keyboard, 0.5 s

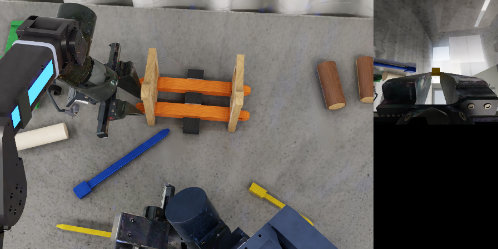R -101 796 99, -81 58 13, -16 -1 -99, 14. L -85 793 332, 56 82 -6, -9 -1 -100, 30. Camera 834, 0 94 35, 100 0 0

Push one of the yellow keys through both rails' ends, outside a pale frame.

R> d67 r7 s4 e20 j1 x14 L> x1
